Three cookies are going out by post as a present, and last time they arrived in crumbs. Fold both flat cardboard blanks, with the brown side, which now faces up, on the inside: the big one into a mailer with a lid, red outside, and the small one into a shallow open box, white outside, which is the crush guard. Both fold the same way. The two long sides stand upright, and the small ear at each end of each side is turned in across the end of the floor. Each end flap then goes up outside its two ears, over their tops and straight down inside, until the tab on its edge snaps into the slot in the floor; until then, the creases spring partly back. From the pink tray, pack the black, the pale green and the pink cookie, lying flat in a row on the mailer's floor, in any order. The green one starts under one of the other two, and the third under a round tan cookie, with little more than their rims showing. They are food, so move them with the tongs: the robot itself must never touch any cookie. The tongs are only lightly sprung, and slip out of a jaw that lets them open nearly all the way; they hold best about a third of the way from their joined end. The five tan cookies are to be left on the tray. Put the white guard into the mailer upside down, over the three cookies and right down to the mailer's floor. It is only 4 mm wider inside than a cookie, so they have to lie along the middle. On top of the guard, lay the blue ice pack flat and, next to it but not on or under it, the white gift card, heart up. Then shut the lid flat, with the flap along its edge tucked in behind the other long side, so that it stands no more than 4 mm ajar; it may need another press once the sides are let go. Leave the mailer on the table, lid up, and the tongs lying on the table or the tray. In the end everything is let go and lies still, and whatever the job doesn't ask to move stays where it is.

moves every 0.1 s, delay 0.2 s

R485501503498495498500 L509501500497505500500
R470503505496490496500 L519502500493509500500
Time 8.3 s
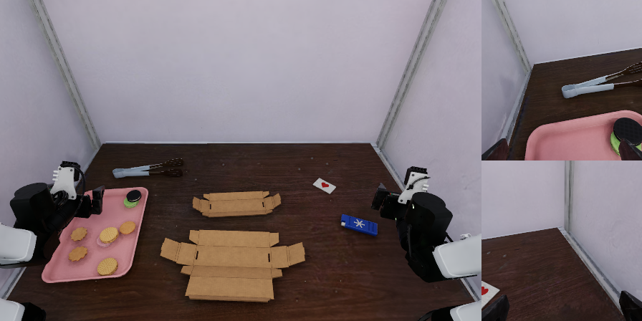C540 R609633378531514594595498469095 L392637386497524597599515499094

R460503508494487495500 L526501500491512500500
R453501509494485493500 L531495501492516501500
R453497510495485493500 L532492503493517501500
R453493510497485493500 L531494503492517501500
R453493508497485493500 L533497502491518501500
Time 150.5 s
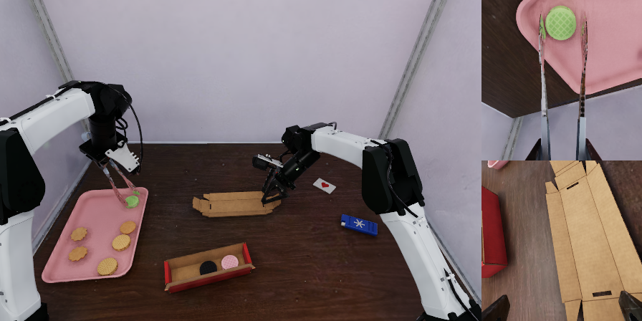C540 R518653389430566472509547588094 L404629398469593520454503411034

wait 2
L499502500
L499504501
L499506501498500500500
L498508502
L499507501
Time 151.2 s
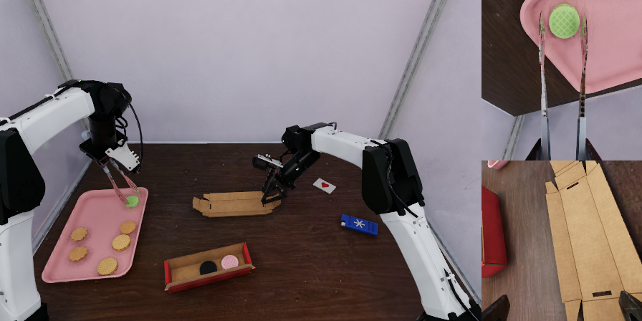C540 R518653389430566472509547588094 L404628399469593521454505411034

L499505500
L500502499
hold
hold
L500503500
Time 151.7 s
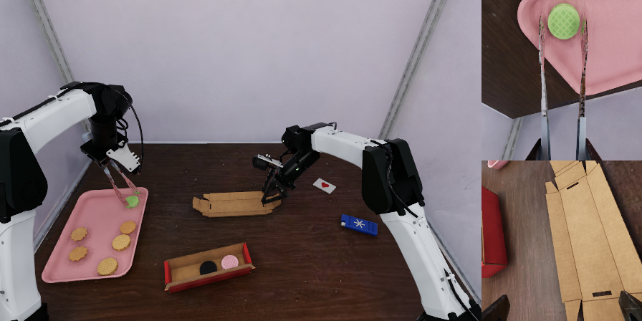C540 R518653389430566472509547588094 L403630399468593519455503411034

L500505500498501500500
L500508501
L501511501497501501500
L501511502497501501500
L501509501
L501505501
L501501501499501500494
L501500501500501500494
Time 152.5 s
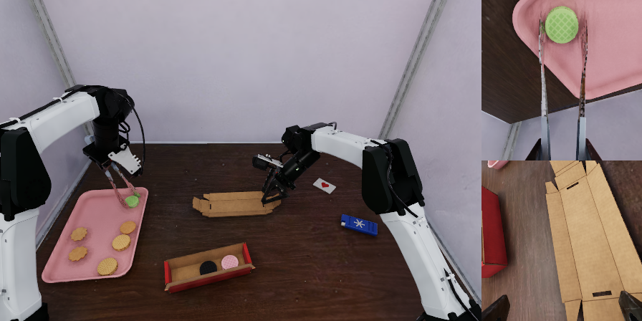C540 R518653389430566472509547588094 L403633399468593517455501411034

hold
hold
hold
hold
hold
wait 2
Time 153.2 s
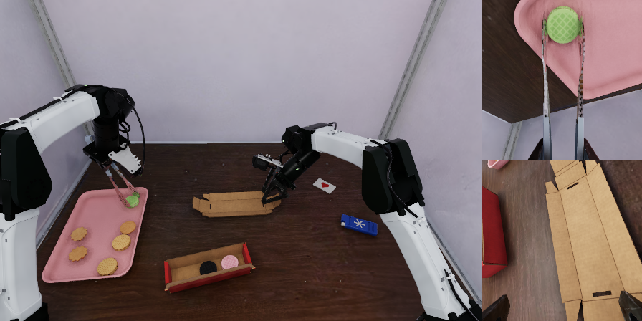C540 R518653389430566472509547588094 L403633400468593517454501411031

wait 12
L505481494499501500500
L511461489500502500500
L520456480501507499500
L527458471502511499500
L532468460501514499500
L522472467502511499500
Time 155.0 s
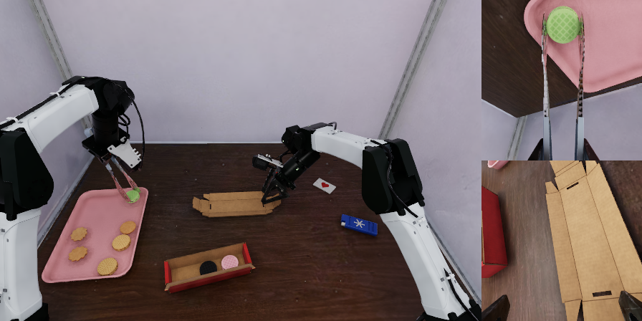C540 R518653389430566472509547588094 L407626399469593520450502413030

L521470469504511498500
L522472470504512497500
L526475465504514498500
L522477473504512498500
L525478473506512497500
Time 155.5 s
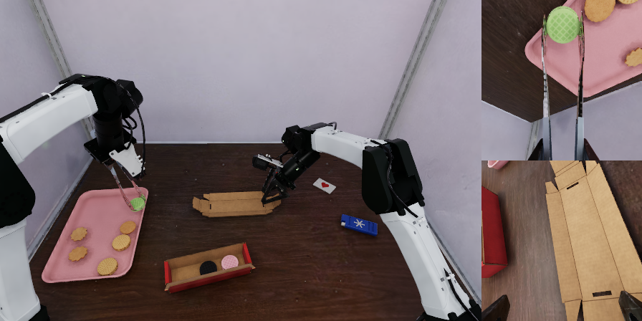C540 R518653389430566472509547588094 L416621387473593523439501421030

L525481473506512496500
L528485468505514497500
L523484476506511497500
L525484477507512496500
L525487476506511496500
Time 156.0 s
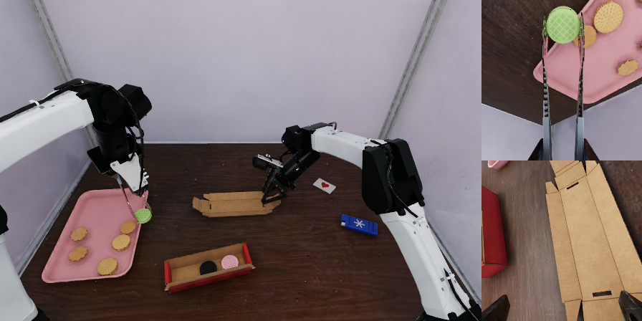C540 R518653389430566472509547588094 L426618376478593528426503432030

L529490470506513496500
L524488477506511496500
L525487476506511495500
L525487476507510495500
L529490471506512496500
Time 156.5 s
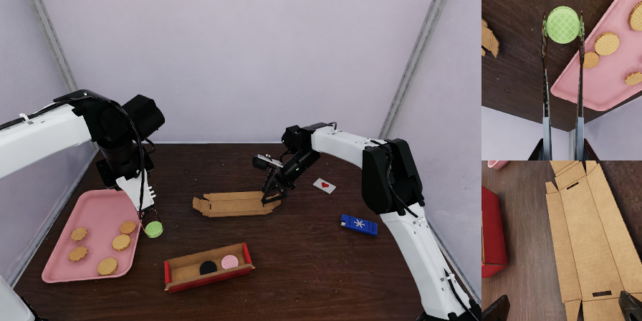C540 R518653389430566472509547588094 L437617365486593533416507446030

L524490476506510496500
L523488478506509495500
L522489478507508495500
L526489473507509495500
L523489477506507495500
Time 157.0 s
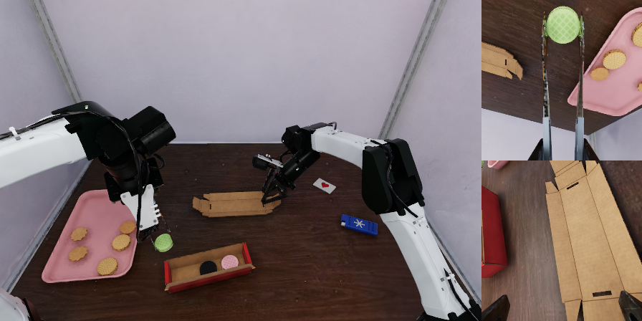C540 R518653389430566472509547588094 L446617356494593537409509461030

L518490483506505495500
L513492488506502495500
L512493488506502496500
L512492488506502495500
L510490492506501495500
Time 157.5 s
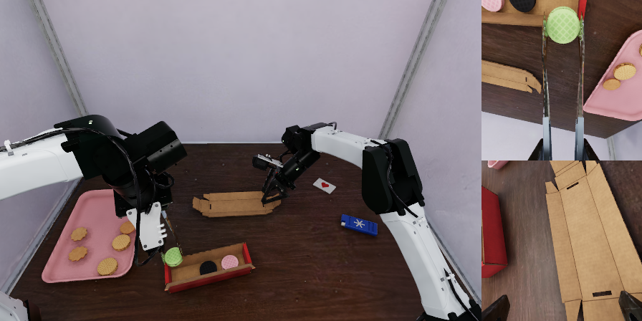C540 R518653389430566472509547588094 L455618346500592538404511473030

L505489497506499495500
L502491500505498496500
L501494500505497496500
L501497499505497496500
L502498499505497496500
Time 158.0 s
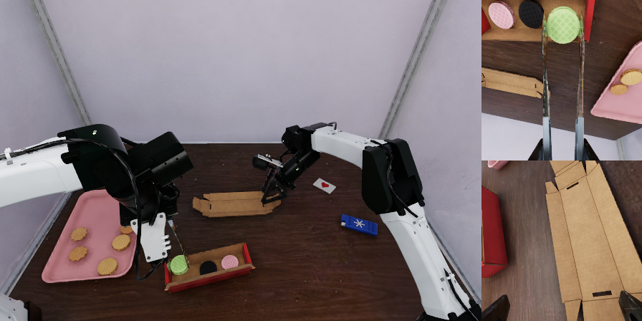C540 R518653389430566472509547588094 L459619343503592539403513478030

L503497499505497496500
L502493501505497495500
L501491502505497495500
L500489503505497496500
L500488503505497496500
